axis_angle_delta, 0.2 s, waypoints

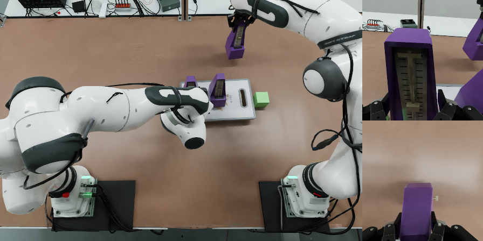R 688 -250 220, 1 -5 -100, 14 -99 5, 49. L 400 -16 152, 87 0 -49, 2 -100 4, 72. Camera -85 17 1041, 35 2 -94, 0 -100 -2

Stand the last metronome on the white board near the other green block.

right position: -4.3 -0.4 1.2; rotation: -0.06 0.03 -1.00 1.9; gripper: 0.8
left position: -0.3 0.0 0.1; gripper: 8.9
